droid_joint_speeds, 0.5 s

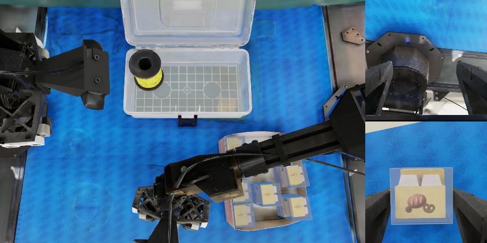R joints 17 36 -15 26 59 -74, -235 36 74, -42 9 -90, 19 98 1, 51. L joints -5 -18 14 -3 105 -13, -30 243 277, -2 20 -98, -99 -12 0, 56. Camera -138 10 678, 20 0 -98, 1 -100 0

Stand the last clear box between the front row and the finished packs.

[0.01, -0.23, -0.09, -0.15, 0.34, -0.42, 0.36, 0.00, 0.00, 0.00, 0.00, 0.00, 0.00, 0.11]
